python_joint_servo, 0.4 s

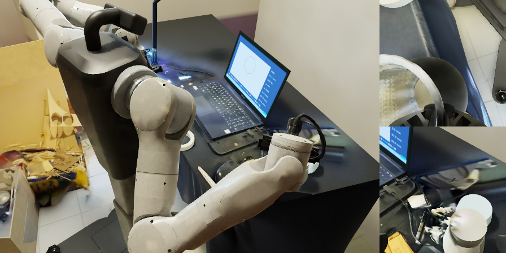R joints -132 -63 167 -130 18 49 77, 251 -410 253, 76 29 -59, 37 -93 2, 82. L joints 113 15 -94 -134 -6 -1 -49, 274 192 117, 9 -32 -94, -71 65 -28, 4. Camera -342 -614 853, 53 51 -68, 69 -72 0
right.servo_j([-2.296, -1.098, 2.916, -2.268, 0.321, 0.852, 1.348])
right.gripper.move(0.082)
left.servo_j([1.973, 0.264, -1.646, -2.345, -0.099, -0.009, -0.848])
left.gripper.move(0.004)

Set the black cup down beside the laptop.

left.servo_j([1.784, 0.214, -1.511, -2.217, -0.128, -0.090, -0.912])
left.gripper.move(0.000)
